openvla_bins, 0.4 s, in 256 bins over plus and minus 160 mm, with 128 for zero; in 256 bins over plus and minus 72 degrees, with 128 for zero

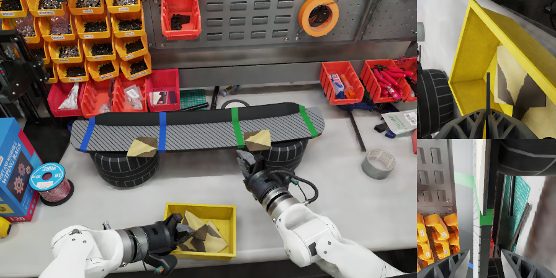R 79 50 880, -45 -58 68, 6 74 67, 26. L -43 228 816, 68 5 73, -49 77 40, 0. Camera 849, 0 -66 -76

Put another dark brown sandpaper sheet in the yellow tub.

122 121 135 135 125 130 80 128 127 128 128 128 128 80
